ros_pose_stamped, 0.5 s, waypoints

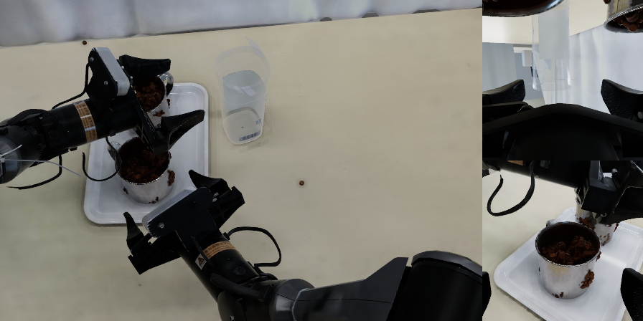R 337 73 119, 80 47 -38, 51 -86 1, 99. L 494 45 149, 42 -88 -21, 90 43 0, 99. Camera 6 -8 836, 47 -4 -88, -9 -100 -1
right_pose: {position: {x: 0.3369, y: 0.0734, z: 0.1194}, orientation: {x: -0.800, y: -0.226, z: -0.538, w: 0.143}}
right_gripper: {position: 0.0993}
left_pose: {position: {x: 0.4945, y: 0.0445, z: 0.1495}, orientation: {x: 0.416, y: 0.658, z: -0.336, w: 0.531}}
left_gripper: {position: 0.0988}

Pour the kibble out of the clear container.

finished: true
